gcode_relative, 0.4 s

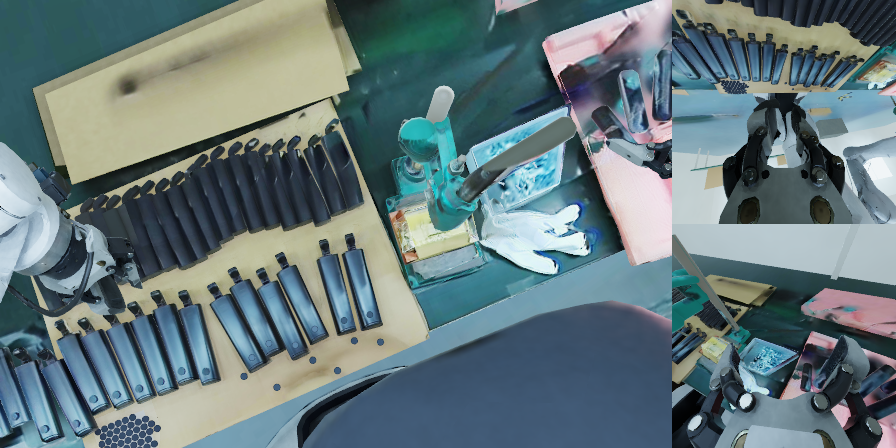R 361 -442 230, 89 37 -25, 38 -92 -1, 120. L 395 212 212, -27 -21 -94, 20 -97 16, 16. Camera 191 29 1056, 20 -8 -98, -38 -92 0

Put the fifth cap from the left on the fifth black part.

T2 G91 G1 X-27.1 Y-46.5 Z-18.9 A8.0 B7.7 C12.1 S16.4
